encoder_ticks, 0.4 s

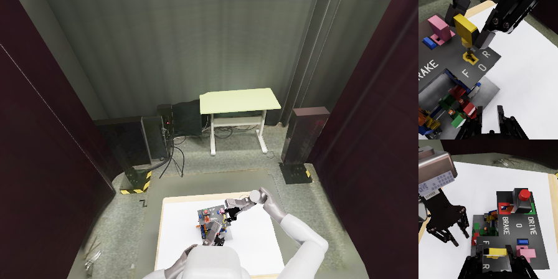R joints 58 50 -73 -84 30 7 65, 410 -96 239, -11 70 -70, 99 15 0, 34. L joints -12 26 63 -113 -51 41 35, 328 -64 147, 50 -52 -69, -63 -77 12, 22. Camera -55 -9 1386, 71 -2 -71, -6 -100 -3
2706,2620,1221,1090,2385,2128,2789,34,1914,2345,2764,760,1464,2518,2450,22

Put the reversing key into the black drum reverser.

2695,2609,1214,1108,2379,2114,2782,0,1914,2345,2764,760,1464,2518,2450,21
